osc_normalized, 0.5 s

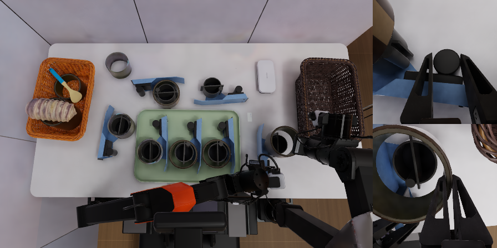R 230 -349 126, 26 -4 -96, -14 -99 0, 5. L 140 -280 53, 18 -82 -55, -98 -10 -16, 27. Camera 145 4 847, 20 1 -98, 1 -100 -1

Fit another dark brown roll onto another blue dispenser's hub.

[0.002, -0.001, -0.044, 0.000, 0.000, 0.000, 1.00, 0.000, 0.000, 0.000, 0.000, 0.000, 0.000, 1.00]
